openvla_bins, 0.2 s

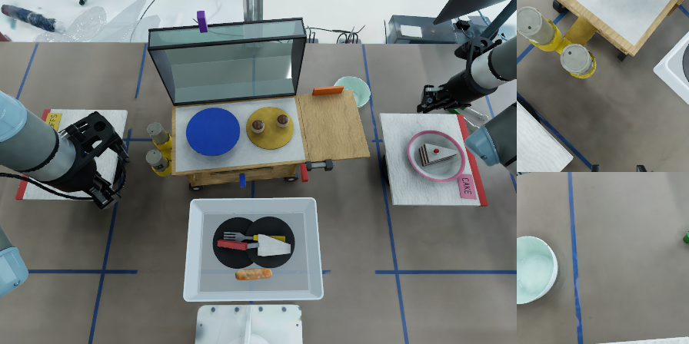R 457 -177 777, -17 16 97, 97 18 14, 16. L -314 40 593, 0 35 94, 70 67 -25, 36. Camera 811, 0 -35 -94

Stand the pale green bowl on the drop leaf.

100 109 147 118 133 156 46 128 128 128 128 128 128 104
